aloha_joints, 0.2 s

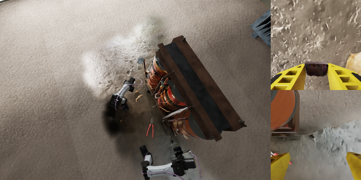R joints -12 77 97 -82 -7 -12, 279 -352 303, 48 2 -88, 2 -100 0, 94. L joints 39 66 34 -50 0 -4, 146 426 41, 11 9 -99, 68 -73 1, 34. Camera 12 18 1395, 13 26 -96, 91 -42 1
[0.676, 1.160, 0.597, -0.865, 0.000, -0.077, 0.36, -0.209, 1.344, 1.696, -1.434, -0.116, -0.207, 1.00]

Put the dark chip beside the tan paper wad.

[0.621, 1.364, 0.677, -0.837, 0.003, -0.079, 0.00, -0.209, 1.344, 1.696, -1.434, -0.116, -0.207, 1.00]
